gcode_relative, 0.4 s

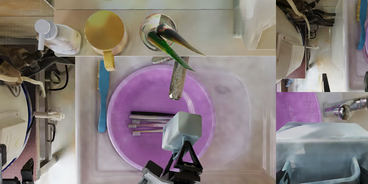R 277 -93 152, 86 -8 -50, 46 -29 84, 71. L 278 294 315, 48 -1 -88, 0 -100 1, 98. Camera 439 0 1137, -1 2 -100, -1 -100 -2

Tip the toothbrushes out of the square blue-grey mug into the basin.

T1 G91 G1 X0.2 Y-0.4 Z-0.8 A0.0 B-0.1 C0.0 S60.3
T2 G91 G1 X0.0 Y0.0 Z0.0 A0.0 B0.0 C0.0 S98.1
